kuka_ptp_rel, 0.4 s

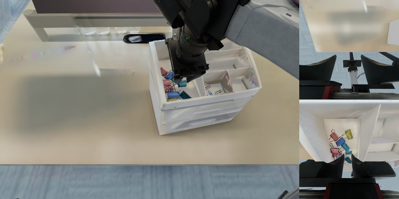R joints 36 108 108 -70 14 24, 340 -99 191, 41 -1 -91, 15 -99 7, 25. L joints 11 85 111 -88 6 10, 269 352 312, 47 -1 -88, -1 -100 1, 87. Camera 53 -4 550, 52 -1 -85, -1 -100 0

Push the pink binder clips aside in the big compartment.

R: PTP_REL {A1 1.09, A2 -3.91, A3 -7.13, A4 5.91, A5 -3.00, A6 0.63}
R: GRIP(23.8)
